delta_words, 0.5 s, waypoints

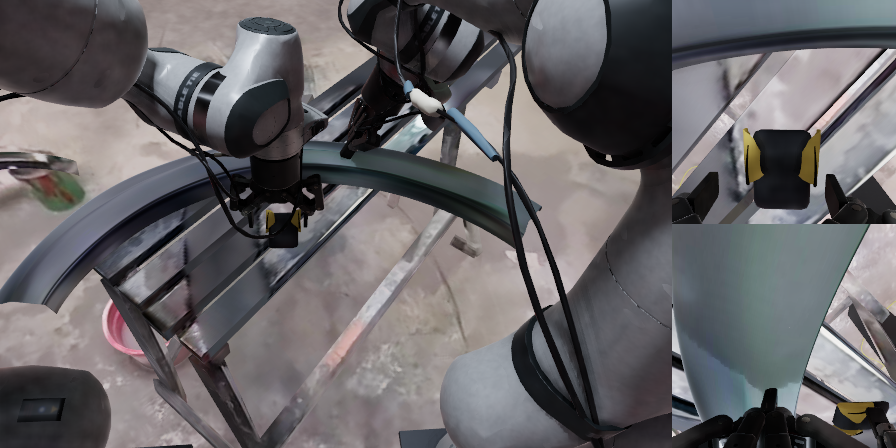R 45 596 653, -42 90 -9, 8 -6 -99, 0. L -74 645 516, -1 100 -7, 100 1 4, 89. Camera 1602, 3 78 63, 100 -4 0

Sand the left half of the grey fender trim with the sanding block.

R down 7 near 1 tipaway 0 open 1 L right 7 down 4 away 3 tipaway 1 ccw 1 tipright 1 close 1
